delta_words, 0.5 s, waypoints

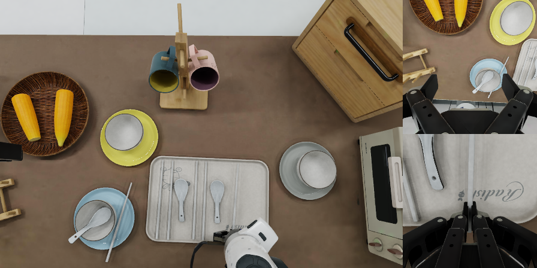R 114 867 -171, 1 100 1, 100 0 -7, 6. L -379 537 36, 0 100 0, 100 0 6, 88. Camera 904, 2 99 15, 100 -2 0

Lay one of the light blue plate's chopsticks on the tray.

R left 1 down 14 away 1 tipnear 1 ccw 1 close 6
